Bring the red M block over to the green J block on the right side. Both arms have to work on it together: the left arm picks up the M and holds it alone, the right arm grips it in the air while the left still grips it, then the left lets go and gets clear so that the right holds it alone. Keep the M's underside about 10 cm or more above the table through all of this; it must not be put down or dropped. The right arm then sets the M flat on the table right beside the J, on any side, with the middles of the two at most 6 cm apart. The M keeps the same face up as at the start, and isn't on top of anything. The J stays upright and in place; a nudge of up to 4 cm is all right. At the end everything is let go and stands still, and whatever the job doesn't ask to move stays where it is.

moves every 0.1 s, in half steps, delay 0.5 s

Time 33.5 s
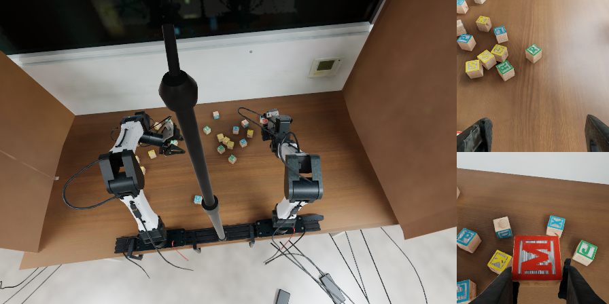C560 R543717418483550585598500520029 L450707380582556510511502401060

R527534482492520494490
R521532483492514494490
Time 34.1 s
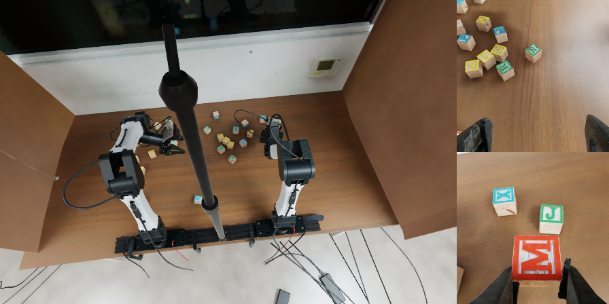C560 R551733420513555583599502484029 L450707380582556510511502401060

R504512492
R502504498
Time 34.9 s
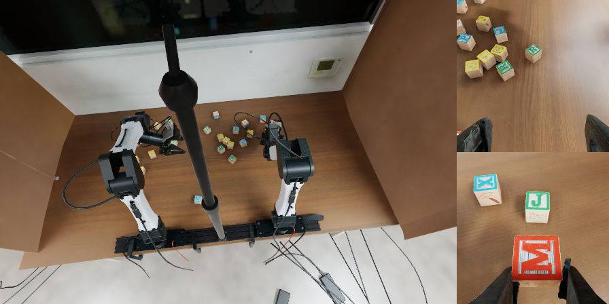C560 R553737418519557580598499478029 L450707380582556510511502401060

R514510565506506500490
R517522557506504500490
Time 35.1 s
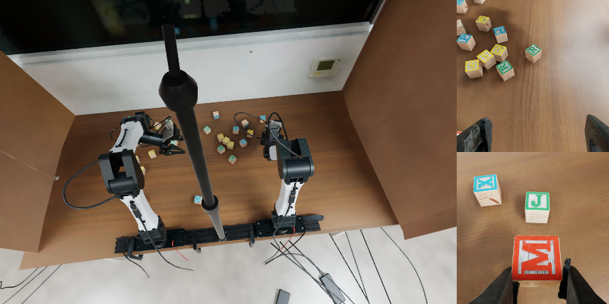C560 R553737418519557580598499478029 L450707380582556510511502401060

R518526541504504500490
R516522529
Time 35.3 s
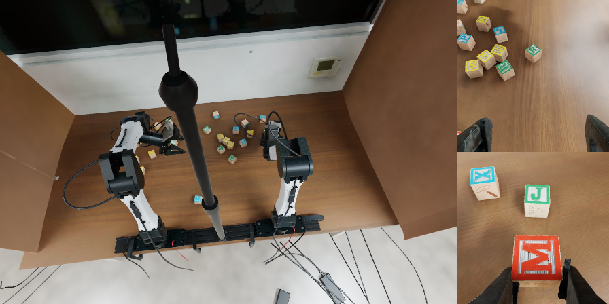C560 R553740418519558579598498478029 L450707380582556510511502401060

R511510523506502500490
R511502523506502500490
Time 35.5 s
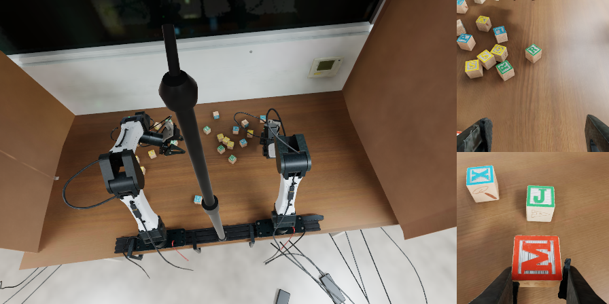C560 R553741421519559579598498478029 L450707380582556510511502401060

R511502517
R511502513
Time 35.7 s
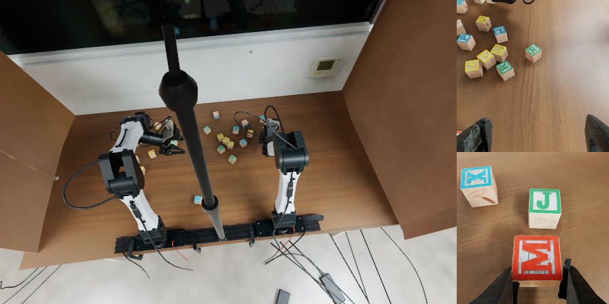C560 R554746425520559579597497477029 L450707380582556510511502401060

R509502511
R509502509
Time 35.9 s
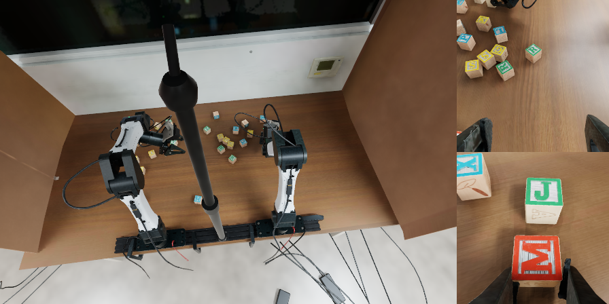C560 R554749426520559579597497477029 L450707380582556510511502401060

R511500509
R509502509
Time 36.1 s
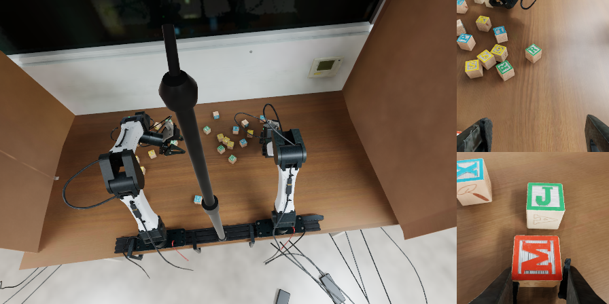C560 R554749427520557580597498477029 L450707380582556510511502401060

R510500507
R506500504
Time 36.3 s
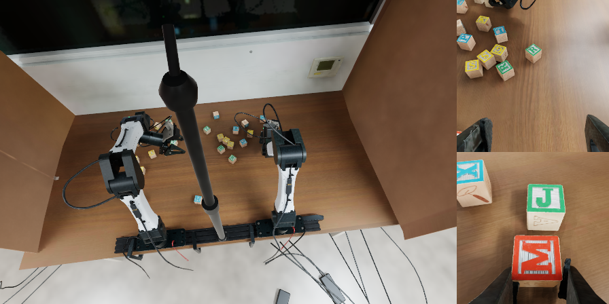C560 R554749428520557580597498477029 L450707380582556510511502401060

hold
hold
hold
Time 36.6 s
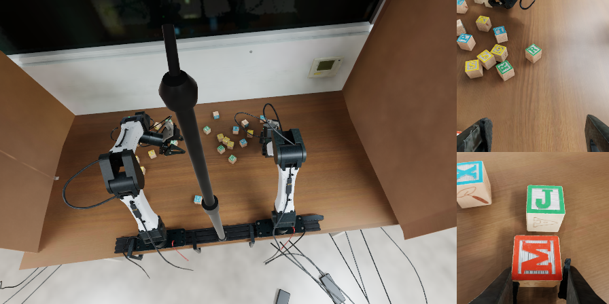C560 R554749428521557580597498476029 L450707380582556510511502401060

R498500500500500502522
R498500500500500502522
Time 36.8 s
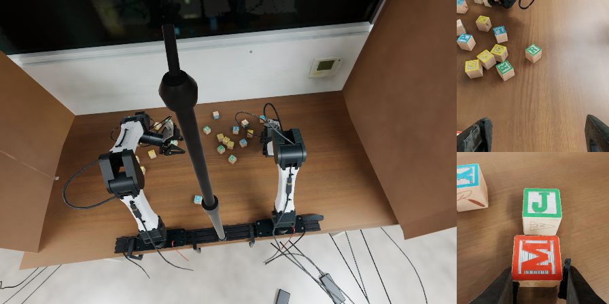C560 R555749429521557580597498476029 L450707380582556510511502401060

R498500500500500502518
R498494504
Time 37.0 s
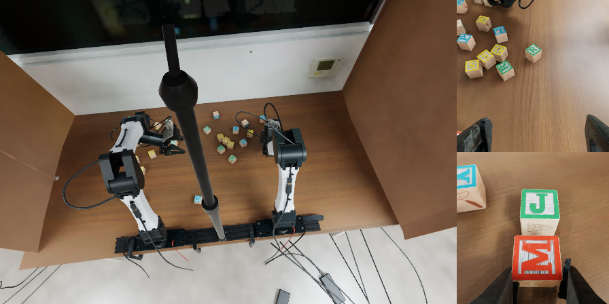C560 R555749429521557580597498476029 L450707380582556510511502401060

R498494504
R498494504
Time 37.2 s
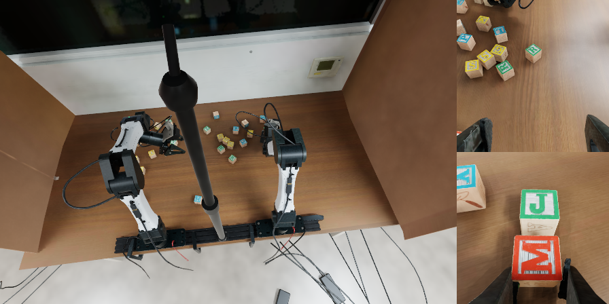C560 R555749429521557579597498476030 L450707380582556510511502401060

R498494504
R498494504
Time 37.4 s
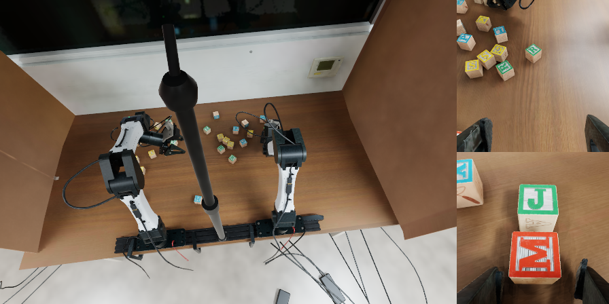C560 R556750428521558579597498475049 L450707380582556510511502401060

R498480500
R496468494
R493436482
R488402471508498500500
R485386457510498499500
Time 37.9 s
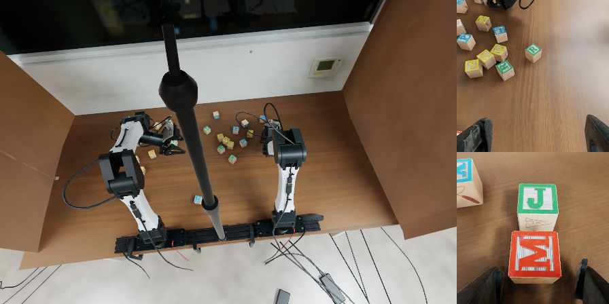C560 R556750428521558579597498475049 L450707380582556510511501401060

R481398443506500498500
R479430443
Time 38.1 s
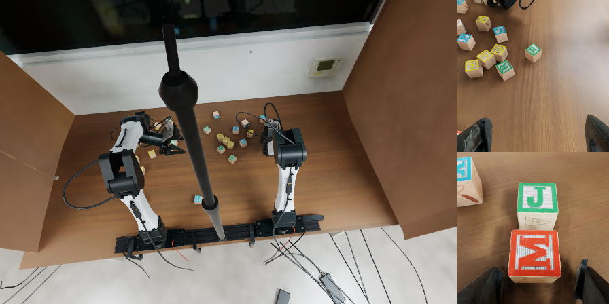C560 R556750428521559578597498475049 L450707380582556510511501401060

R485450451
R494474468
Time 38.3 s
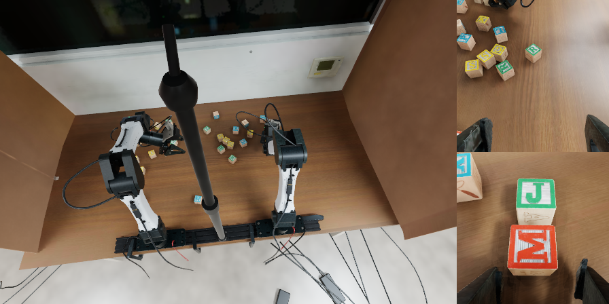C560 R556749427521561577597497475049 L450707380582556510511501401060

R497490476
R499498482
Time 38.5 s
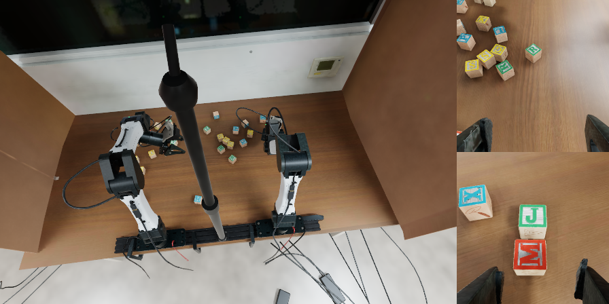C560 R556739425521558579597499475049 L450707380582556510511501401060

R497498482
R497498482
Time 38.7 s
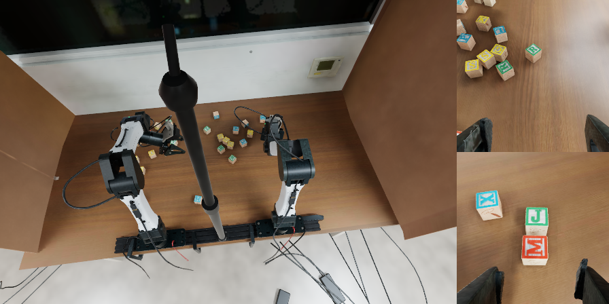C560 R553731421520557579597499476049 L450707380582556510511501401060

R497498482
R499496488
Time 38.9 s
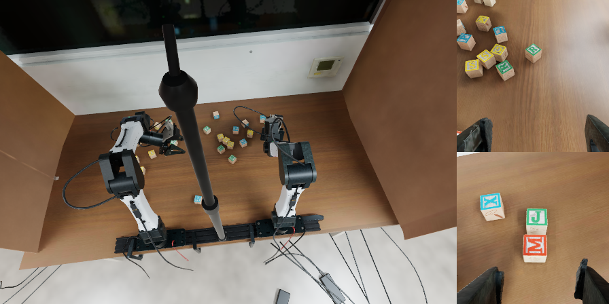C560 R553729419520557580597499476049 L450707380582556510511501401060

R500496494
R500498496
hold
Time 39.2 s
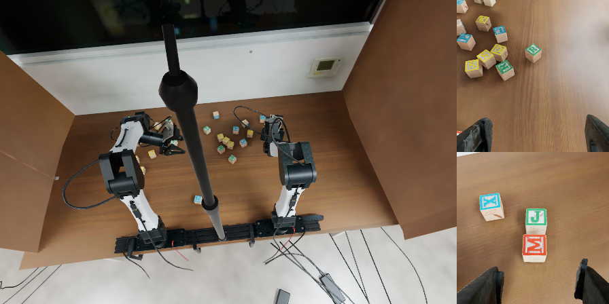C560 R553729419520557579597499476049 L450707380582556510511501401060

hold
hold
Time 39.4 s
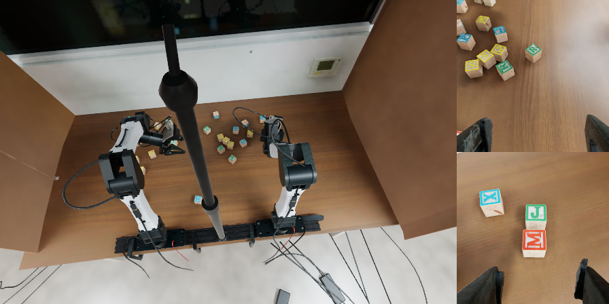C560 R553729418521557579597499476049 L450707380582556510511501401060

hold
hold
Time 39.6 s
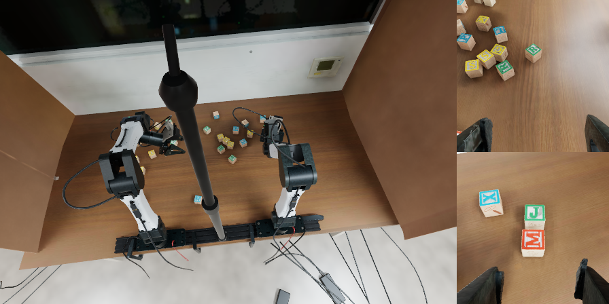C560 R553729417522557579597498475049 L450707380582556510511501401060

hold
hold
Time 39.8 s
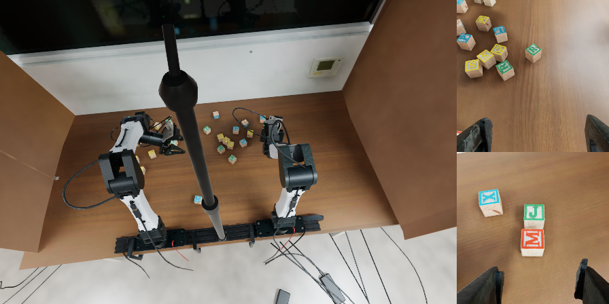C560 R553729417522557579597498475049 L450707380582556510511501401060

hold
hold
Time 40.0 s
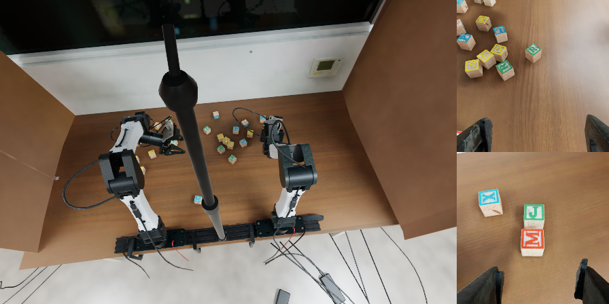C560 R553729417522557579597498475049 L450707380582556510511501401060

hold
hold
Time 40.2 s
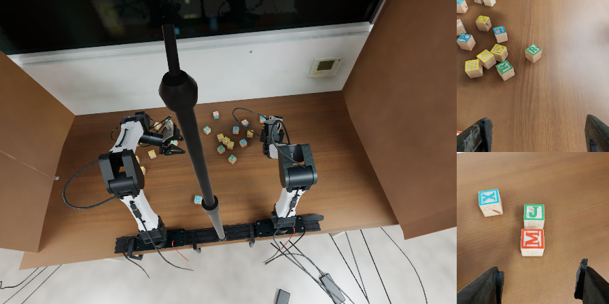C560 R553729417522557579597498475049 L450707380582556510511501401060

hold
hold
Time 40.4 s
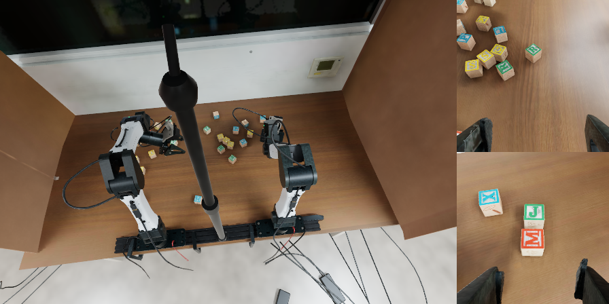C560 R553729417522557579597498475049 L450707380582556510511501401060

hold
hold
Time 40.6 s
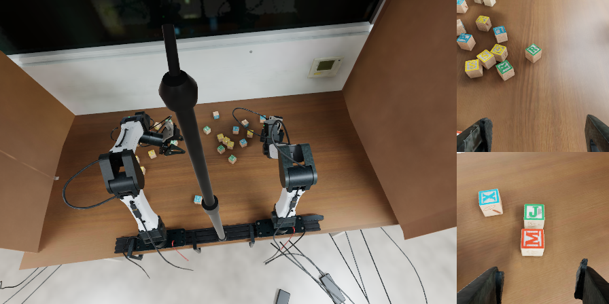C560 R553729417522557579597498475049 L450707380582556510511501401060

done
